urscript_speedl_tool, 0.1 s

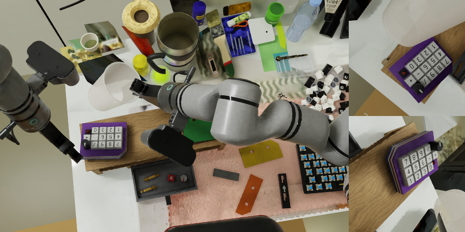R -75 768 266, -51 79 34, -74 -60 29, 4. L -220 763 148, 13 97 -19, 76 -22 -61, 63. Camera 989, 0 96 27, 100 0 0

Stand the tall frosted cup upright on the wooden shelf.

speedl(in_tool([-0.081, 0.005, 0.079, 0.98, -0.34, -1.03]), a=5) # right
rq_move(255) # right
speedl(in_tool([-0.018, -0.047, 0.005, 0.25, -0.20, 0.16]), a=5) # left
rq_move(0) # left
